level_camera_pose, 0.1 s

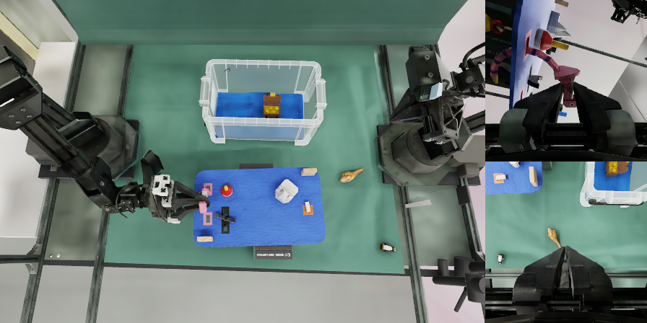R 302 562 268, -43 91 1, 1 0 100, 0. L -101 673 121, 100 1 1, 1 -95 30, 11. Camera 873, -1 95 30, 100 1 0
R575641317457591501501500600000 L475668280600501501501405530011

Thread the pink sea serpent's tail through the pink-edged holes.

R575641317458591501501500600000 L475669283600500502500409542000
